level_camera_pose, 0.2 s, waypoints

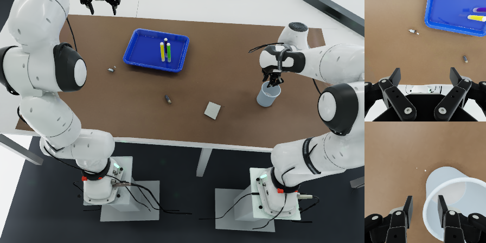R 428 980 702, 0 100 -1, 40 0 -92, 36. L -309 699 834, 1 99 -13, 100 -1 -3, 88. Camera 1073, 1 90 44, 100 -1 0
R607745425500600499540500408036 L423675458501599487600499497088

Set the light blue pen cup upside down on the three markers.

R606745424500600500538500408036
